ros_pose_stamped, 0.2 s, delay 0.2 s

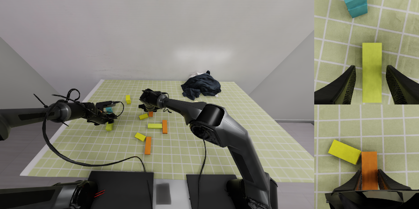R 410 62 29, 42 0 -91, -4 -100 -1, 28. L 312 319 38, 34 6 -94, 16 -99 0, 44. Camera 16 28 504, 68 -1 -73, -1 -100 1
right_pose: {position: {x: 0.4100, y: 0.0622, z: 0.0293}, orientation: {x: -0.977, y: 0.021, z: -0.213, w: 0.003}}
right_gripper: {position: 0.0280}
left_pose: {position: {x: 0.3118, y: 0.3188, z: 0.0379}, orientation: {x: -0.981, y: -0.077, z: -0.177, w: 0.015}}
left_gripper: {position: 0.0439}

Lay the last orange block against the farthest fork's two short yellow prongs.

right_pose: {position: {x: 0.4113, y: 0.0601, z: 0.0220}, orientation: {x: -0.976, y: 0.020, z: -0.215, w: -0.003}}
right_gripper: {position: 0.0000}
left_pose: {position: {x: 0.3108, y: 0.3170, z: 0.0334}, orientation: {x: -0.983, y: -0.074, z: -0.169, w: 0.013}}
left_gripper: {position: 0.0444}
